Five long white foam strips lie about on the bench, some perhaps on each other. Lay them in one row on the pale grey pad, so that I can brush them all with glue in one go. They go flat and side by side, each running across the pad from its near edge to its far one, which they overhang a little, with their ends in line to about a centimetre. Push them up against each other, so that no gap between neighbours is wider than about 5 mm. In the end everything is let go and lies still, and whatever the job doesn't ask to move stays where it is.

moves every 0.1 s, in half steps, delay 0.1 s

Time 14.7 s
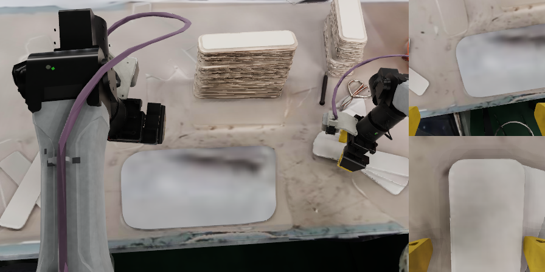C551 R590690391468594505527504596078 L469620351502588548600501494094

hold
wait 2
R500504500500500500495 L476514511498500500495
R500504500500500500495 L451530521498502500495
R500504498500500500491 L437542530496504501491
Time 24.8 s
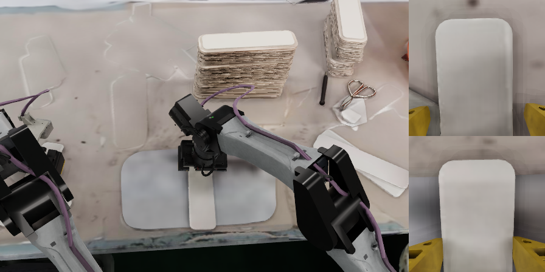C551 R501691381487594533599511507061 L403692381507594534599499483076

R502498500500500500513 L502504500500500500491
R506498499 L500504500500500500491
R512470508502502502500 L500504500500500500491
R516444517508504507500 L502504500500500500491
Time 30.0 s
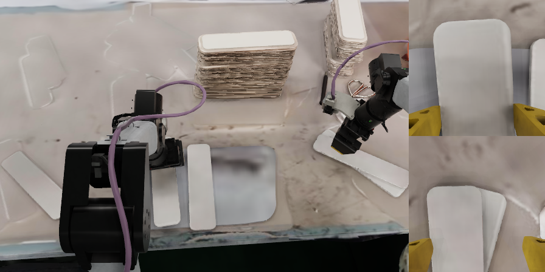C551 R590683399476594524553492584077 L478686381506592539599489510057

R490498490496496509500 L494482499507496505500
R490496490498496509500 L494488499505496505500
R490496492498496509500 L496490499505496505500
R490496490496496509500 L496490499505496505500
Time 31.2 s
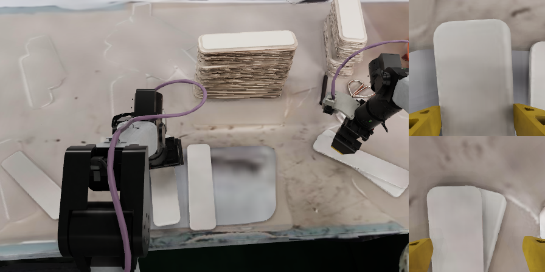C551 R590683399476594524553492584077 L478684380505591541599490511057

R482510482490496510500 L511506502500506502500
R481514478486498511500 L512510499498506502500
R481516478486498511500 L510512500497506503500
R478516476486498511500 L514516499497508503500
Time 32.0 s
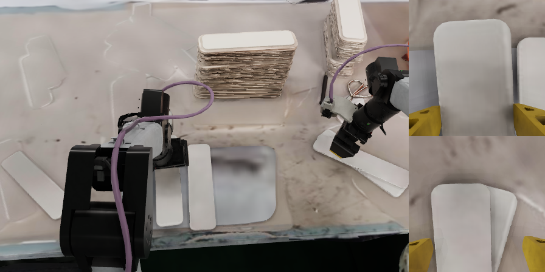C551 R589686398475595520553496585077 L481685380506591541599490507057

R474514475486498511500 L514526499492510502500
R476514477486498511500 L512528497492508502500
R479516480488498511500 L508528498492506502500
R479514480488498511500 L506524499492504502500
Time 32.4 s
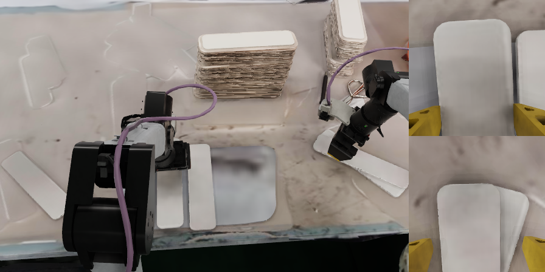C551 R588688396475595517553499585077 L482687380506592539600491504057

R480516482488498511500 L506528499492504500500
R479516480488498511500 L503528497492504500500
R480512482490498510500 L504526499492504500500
R482514482490498510500 L503526497492504500500
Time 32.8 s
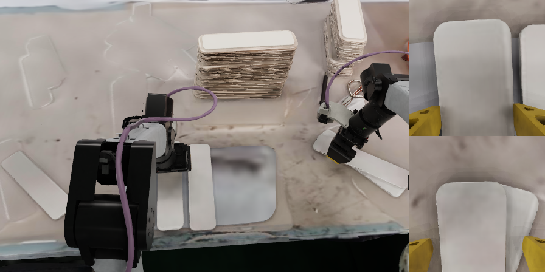C551 R588690396475596515553501585077 L482689379506593537600492504057

R482516482488498511500 L503528497492502500500
R482516482488498511500 L504526499492502500500
R481520480488498511500 L503528497492502500500
R481520480488498511500 L503530497492502500500
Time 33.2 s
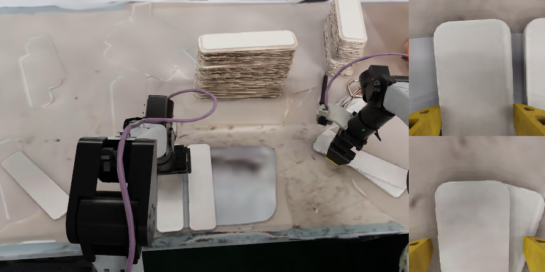C551 R588691395474596514553502585077 L482691379506594535600492504057

R500500500500500500500 L500500500500500500500
L500500500
hold
R497500497
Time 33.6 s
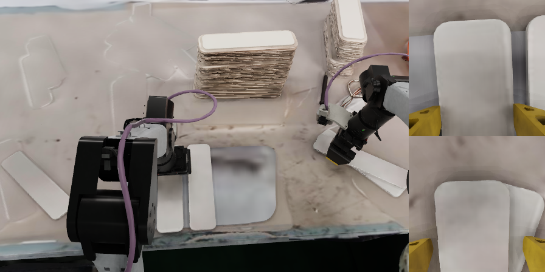C551 R588691396475596515553501585077 L482691379506594534600492504057

R495500495
R494500493
R494502493497500503495 L500500500500500500521
R494502493497500503495 L500500500500500500521
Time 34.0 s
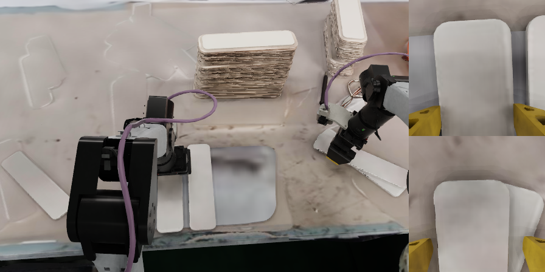C551 R588692396476596515553500585076 L482691379506594534600492504061

R494502493497500503491 L500498500500500500513
R494502493497500505491 L500498498
R494502493497500505491 L491470506508498500500
R494504493497500505491 L484442512516496500500
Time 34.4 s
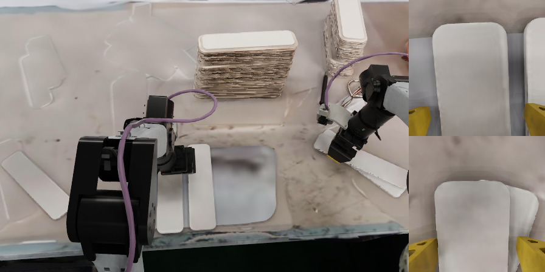C551 R589692396476596515553500585065 L482691379507593535600492504077

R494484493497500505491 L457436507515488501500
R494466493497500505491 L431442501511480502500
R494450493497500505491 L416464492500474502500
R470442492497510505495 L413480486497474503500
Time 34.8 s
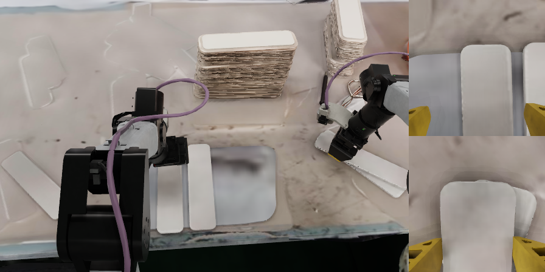C551 R589690396476596515554500584057 L476682381504590543599491509077

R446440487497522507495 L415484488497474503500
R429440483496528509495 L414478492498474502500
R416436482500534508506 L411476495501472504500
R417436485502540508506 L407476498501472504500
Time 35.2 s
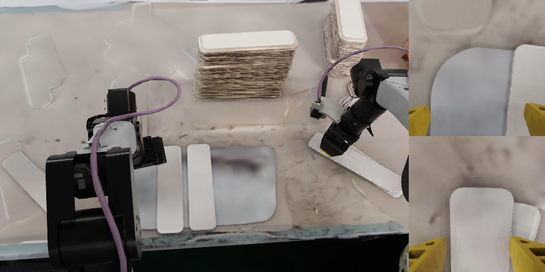C551 R581687396476596514560503580053 L463682378498591541597492523077

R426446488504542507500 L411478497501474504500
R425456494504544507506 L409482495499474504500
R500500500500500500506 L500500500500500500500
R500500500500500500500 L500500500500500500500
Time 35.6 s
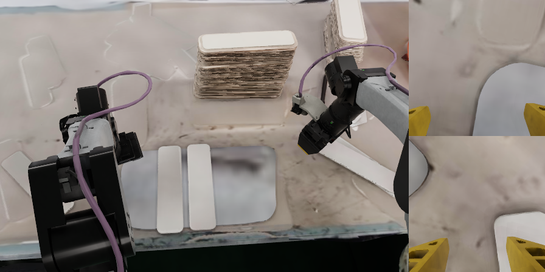C551 R568683393477596516572506569049 L449679378491591541593493536077

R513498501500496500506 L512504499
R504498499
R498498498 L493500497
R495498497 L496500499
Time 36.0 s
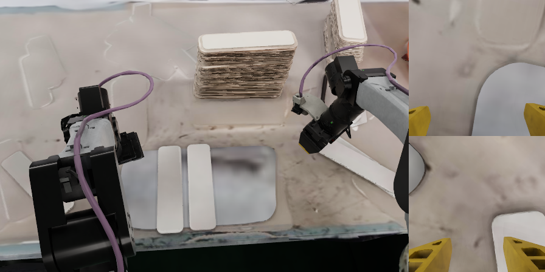C551 R570683393477596517572505569044 L451679378492591541594493534077

R495498497 L496500499
R495498497
R495498497
R495498497
R521494502504494501533 L469500497500490500500
R544490505511488502533 L439498495500482500500
R563486507515484503518 L419496493498476502500
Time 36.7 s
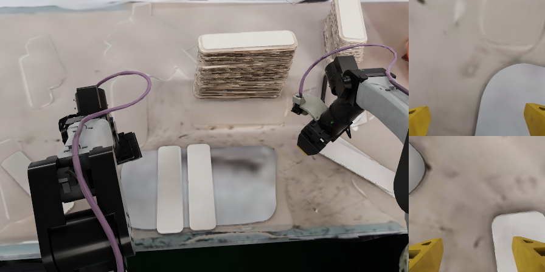C551 R570683393477596517571505570068 L448679377491591541593493536077

R579488507517482502500 L411496497498474502500
R580482511523480503500 L412502499497474503500
R569474516528476504500 L415510496494474501500
R538468512524480505500 L412516491492472500500
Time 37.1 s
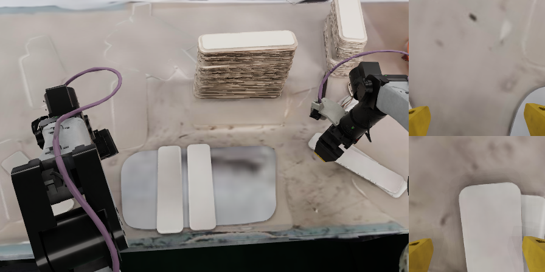C551 R583687393476596518567503574077 L434677377484590541587493548077

R513462513519484504500 L412514491492472502500
R498460511515488505500 L412514491494472501500
R489462506513490505500 L412516491494472501500
R491462506513494503500 L412518489492472502500
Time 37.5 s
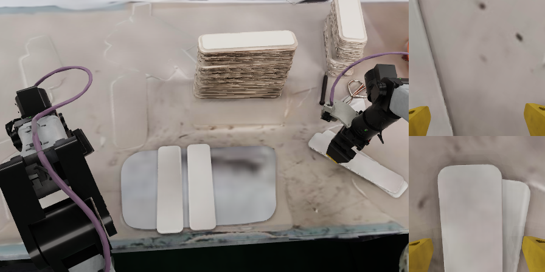C551 R588687394475595521563500577077 L420678376478590538579494560077

R491462506511496504500 L416520492492474502500
R493462504511496504500 L441518492492480502500
R492464502509496504500 L451520492494482499500
R492464502509496504500 L459520493494484499500
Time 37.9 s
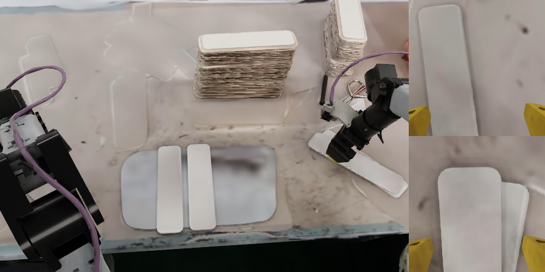C551 R588687394475594521563499578077 L408679375473590535572495570077

R492464502509496504500 L458522495494484499500
R492464502509496504500 L459522493494486499500
R492464502509496504500 L466520495494488499500
R494468501509498502500 L472518496494490499500
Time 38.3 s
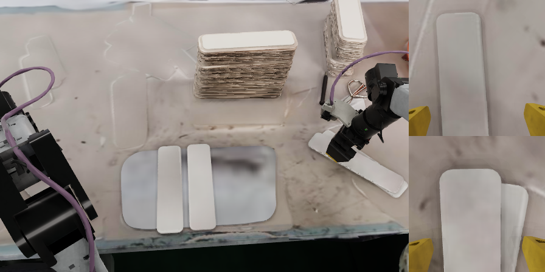C551 R588686395474594522562499578077 L402680374471590533567495574077

R496480501506498501500 L475518497494490499500
R498494500 L476520495494490499500
R498506498 L476520495494490499500
R498508498 L478520495494490499500
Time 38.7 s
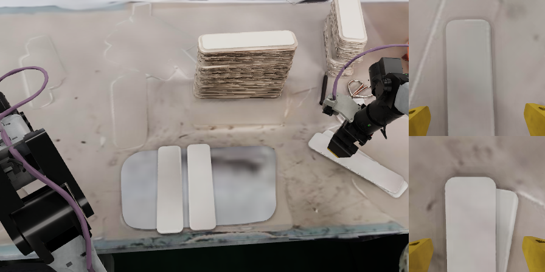C551 R587682395473593526561496579077 L399680374469590532565495576077

R498508498 L483518496494492499500
R500506500 L489516496494494499500
R500506500 L491518496494496499500
R500506500 L493516497494496499500
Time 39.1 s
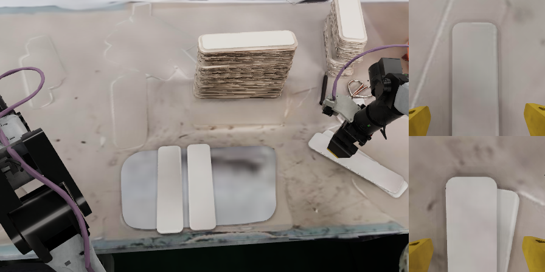C551 R587682395473593525561496579077 L397680374469590531563495578077

R500506500 L493516497494496499500
R500506500 L493516497494496499500
R500506500 L493516497494496499500
R500506500 L493516497494496499500
R500506500 L495516497494498499500
R500506500 L497510497
R500506498 L500504498
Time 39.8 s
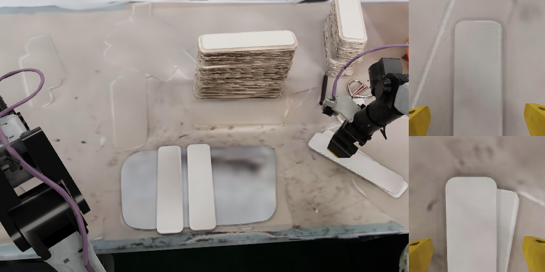C551 R587682395473593526561496579077 L397682373469591528562497578077

R500506498
R500506498
hold
hold
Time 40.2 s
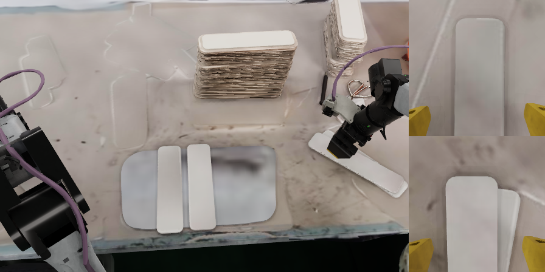C551 R587682395473593525561496579077 L397683373469591528562498579077

R500508498496502501500
R502514498
R502518498494502501500
R503524495492502502500
R503530493490502502500
R503534493490504502500
R505540493488504503500
R504544491486504501500
R506548490486504501500
R506546490486504501500
R506542490488504501500
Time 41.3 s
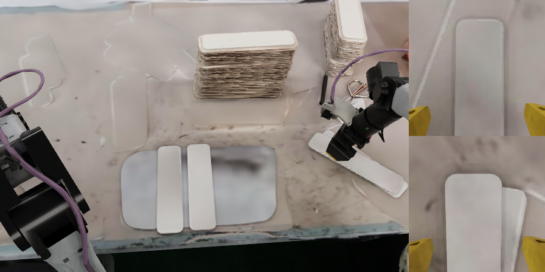C551 R587685394473593523561498579077 L396682373468591528562498579077

R506536490488504503500
R506538490488504503500
R506542490488504501500
R506540490488504501500
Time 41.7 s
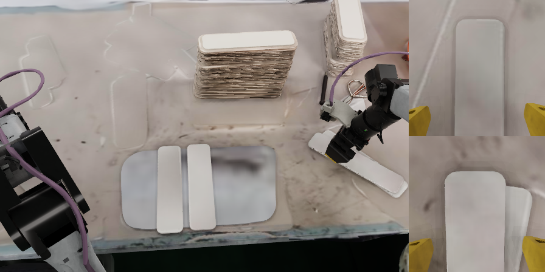C551 R587687394472594522561500579077 L396682373468591528562498579077

R506542490488504501500
R506542489488504501500
R506540490488504501500
R506542489488504501500
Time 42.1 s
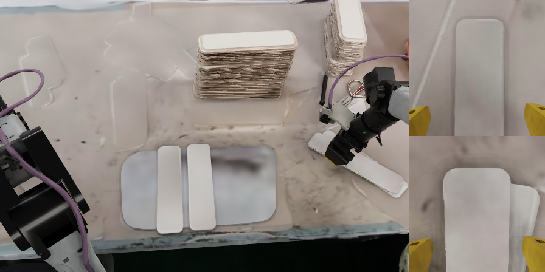C551 R587689394472594520561501579077 L396683373468591528562498579077

R506544489486504501500
R506540489488504501500
R506542489488504501500
R500500500500500500500
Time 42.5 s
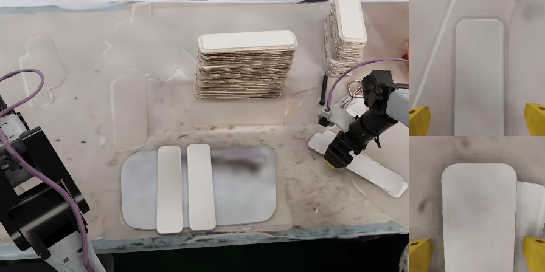C551 R587691393472594518561503579077 L396683373468591528562498579077

hold
R500500498
hold
R500500498500500500495
R500502498498500500495
R502502498498500500491
R500502498498500500491
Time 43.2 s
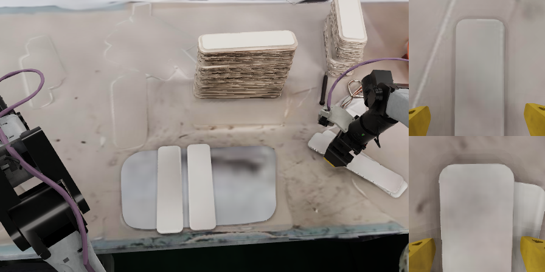C551 R587691394472594519561502579071 L396683373468591528562498579077

R502502498498500500491
R500502498498500500491
R500476498498500500491
R502450498498500500491
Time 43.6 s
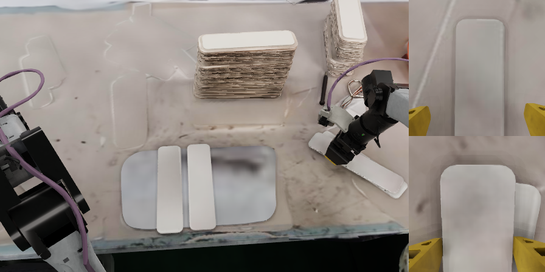C551 R587691394472594519561502579058 L396683373468591528562498579077

R474436495498512502491
R448426495501524504495
R439434491499528504495
R428450489499534504495
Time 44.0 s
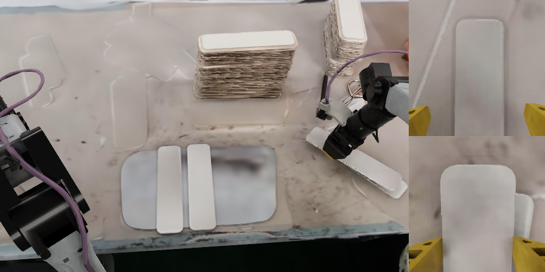C551 R582685394471594520564503577057 L396683373468591528562498579077

R432470488497542503506
R444484488494542501500
R440484497498544502500
R437480504502546502500
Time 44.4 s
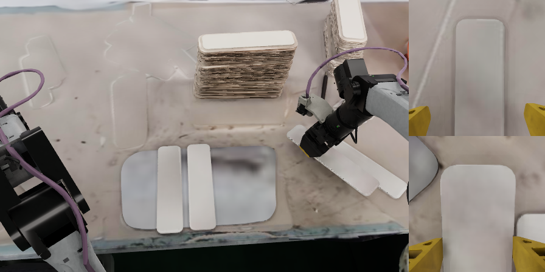C551 R568681390472594521573507568057 L396683373468591528562498579077

R446480506504544501500
R440480507504546501500
R436484508505548503500
R444486508505546503500
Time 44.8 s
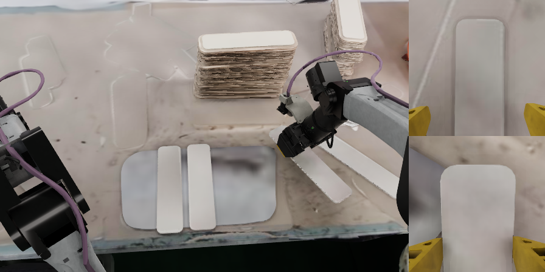C551 R556680388474594524583509555057 L396683373468591528562498579077

R440488507505546503500
R439488509507548503500
R445488512506546501500
R439492513507548503500
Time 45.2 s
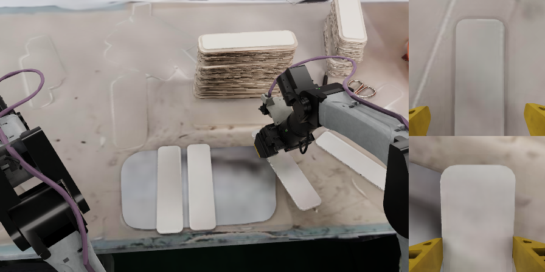C551 R543680386477593528591511540057 L396683373468591528562498579077

R442496517507548503500
R444500523507546503500
R465506526506536501500
R475516524504532499500
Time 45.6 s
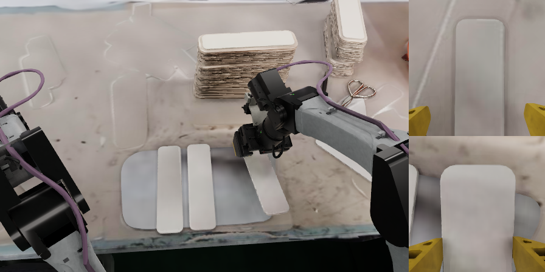C551 R531679385479592532596513525057 L396683373468591528562498579077

R484520522503530497500
R480518523503528497500
R480514519505524497500
R482512518505520497500
